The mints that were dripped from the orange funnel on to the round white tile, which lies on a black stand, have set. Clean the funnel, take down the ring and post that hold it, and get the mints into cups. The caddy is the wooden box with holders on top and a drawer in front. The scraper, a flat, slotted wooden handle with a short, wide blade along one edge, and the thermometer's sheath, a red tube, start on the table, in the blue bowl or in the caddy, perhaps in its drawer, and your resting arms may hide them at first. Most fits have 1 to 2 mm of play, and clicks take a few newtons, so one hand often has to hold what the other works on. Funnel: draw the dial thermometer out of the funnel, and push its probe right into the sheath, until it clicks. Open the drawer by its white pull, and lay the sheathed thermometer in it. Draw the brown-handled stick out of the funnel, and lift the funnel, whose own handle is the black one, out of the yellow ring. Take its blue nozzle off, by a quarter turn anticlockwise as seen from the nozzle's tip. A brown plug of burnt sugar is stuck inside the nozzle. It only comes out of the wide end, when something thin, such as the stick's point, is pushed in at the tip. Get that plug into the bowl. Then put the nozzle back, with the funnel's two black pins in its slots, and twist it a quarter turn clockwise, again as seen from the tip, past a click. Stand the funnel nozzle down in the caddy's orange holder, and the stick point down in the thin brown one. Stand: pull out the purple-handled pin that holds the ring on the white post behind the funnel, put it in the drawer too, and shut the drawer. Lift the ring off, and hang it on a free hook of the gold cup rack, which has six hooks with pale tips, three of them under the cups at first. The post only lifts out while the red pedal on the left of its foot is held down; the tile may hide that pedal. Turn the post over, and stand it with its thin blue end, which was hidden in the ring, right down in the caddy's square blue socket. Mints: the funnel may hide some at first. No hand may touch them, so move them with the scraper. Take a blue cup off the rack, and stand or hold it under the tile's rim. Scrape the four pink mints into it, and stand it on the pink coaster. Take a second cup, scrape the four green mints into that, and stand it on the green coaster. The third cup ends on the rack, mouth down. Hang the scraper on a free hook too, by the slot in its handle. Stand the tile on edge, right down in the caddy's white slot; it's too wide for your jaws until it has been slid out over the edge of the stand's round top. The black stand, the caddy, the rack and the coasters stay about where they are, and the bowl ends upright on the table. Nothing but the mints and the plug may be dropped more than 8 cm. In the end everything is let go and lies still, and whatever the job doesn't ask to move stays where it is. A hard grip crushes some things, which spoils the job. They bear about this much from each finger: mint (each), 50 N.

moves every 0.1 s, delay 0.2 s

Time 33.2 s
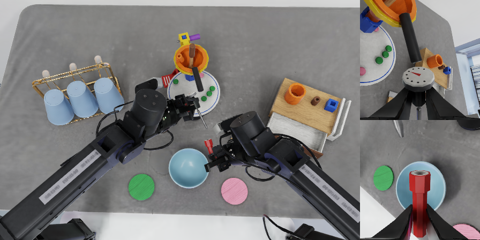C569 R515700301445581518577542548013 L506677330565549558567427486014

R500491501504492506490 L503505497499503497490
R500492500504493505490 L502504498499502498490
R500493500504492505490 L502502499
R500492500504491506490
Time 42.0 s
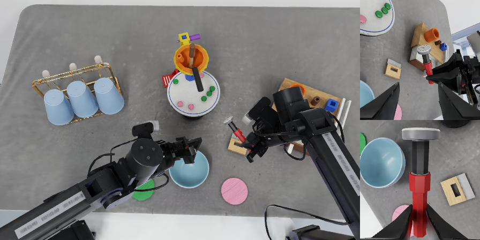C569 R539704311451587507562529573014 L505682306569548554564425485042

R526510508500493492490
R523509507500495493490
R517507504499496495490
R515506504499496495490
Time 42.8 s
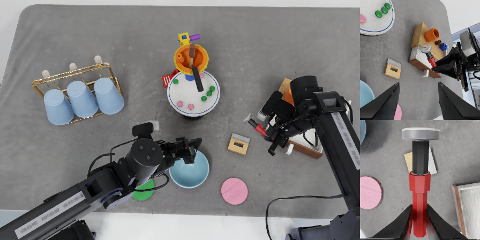C569 R557711317468595503557516580014 L505682306569548554564425485042

R529512509500493491490
R533513511499493490490
R521509507499495493490
R521509507500495493490
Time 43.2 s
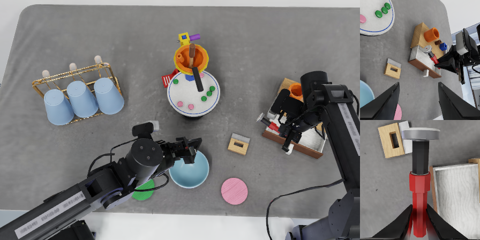C569 R569716321480598501552510585014 L505682306569548554564425485042

R526510509500494492490
R533513512500494490490
R527521510500494492490
R521529508500495494490
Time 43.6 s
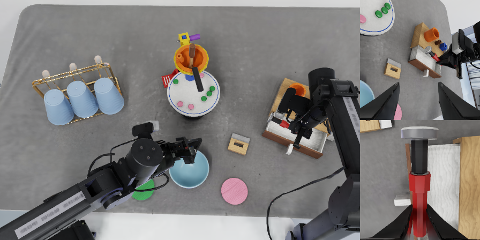C569 R579720325491600500547504588014 L505682306569548554564425485042

R511523503499497497490
R503524501
R499530500
R498529499
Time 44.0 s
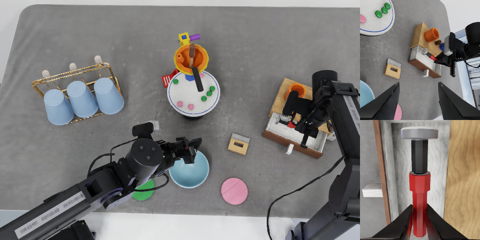C569 R586728327499600501543500590014 L505682306569548554564425485042

R498521500
R498510500
R498505498
R498502497499500501515
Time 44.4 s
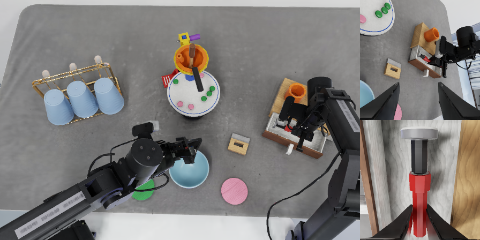C569 R586737328499600501543500590014 L505682306569548554564425485042

R498502497498500501515
R498502496498500501512
R498502496
R498502497
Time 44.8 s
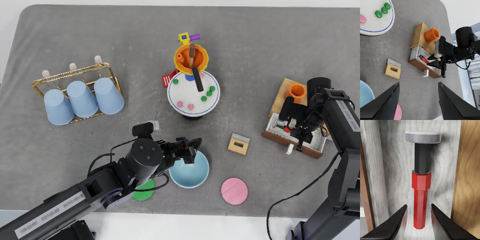C569 R587738328499600501542499591026 L505682306569548554564425485042

R498502497
R498501498
R499490499
R499480499
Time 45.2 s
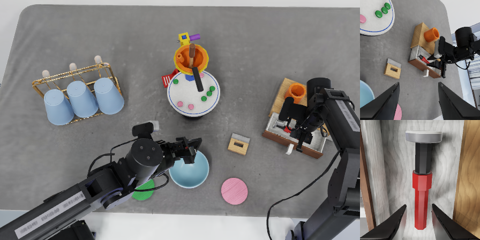C569 R586738328499600500542500591027 L505682306569548554564425485042

R499467500
R499459499
R500464498
R499472497
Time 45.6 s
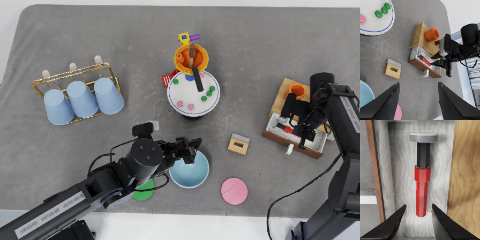C569 R586730328499600500542501591027 L505682306569548554564425485042

R500485498
R500493499
R500497499
R500497500
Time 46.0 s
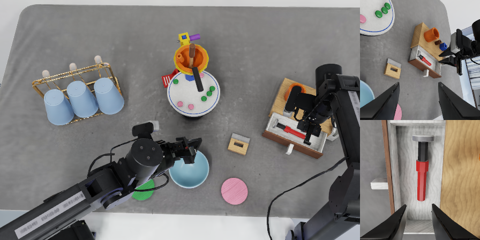C569 R586721327498600499542501591027 L505682306569548554564425485042

R500497501
hold
hold
hold
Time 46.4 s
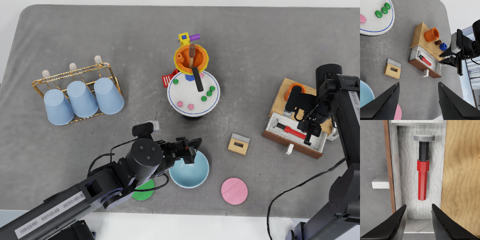C569 R586721327498600499542501591027 L505682306569548554564425485042

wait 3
R492496501503503502500
R484491501506505505500
R473485503510508508500
R465482505512510510500
R462479506514511512500
R462478506514512512500
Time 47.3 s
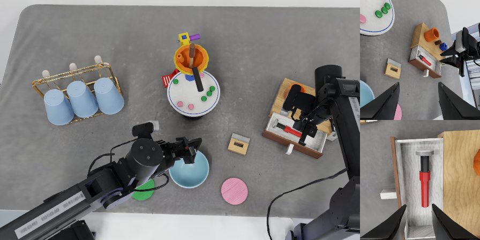C569 R579716327492599509548496588027 L505682306569548554564425485042

R463476506514513512514
R463474507514513512514
R463473507514513513508
R463473508514513513500
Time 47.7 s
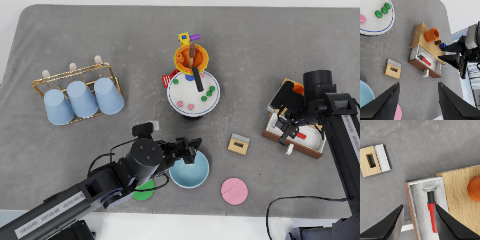C569 R564707329481594528560489579037 L505682306569548554564425485042

R464471508514513513500
R464470508514513512500
R466469509515514512500
R467469510515515512500
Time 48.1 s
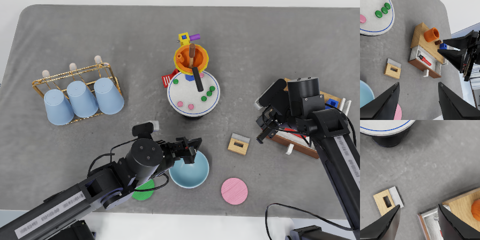C569 R550696330472584547572486568041 L505682306569548554564425485042

R467470510515515512500
R467472510515515512500
R468474510515515513500
R470475510516515513500
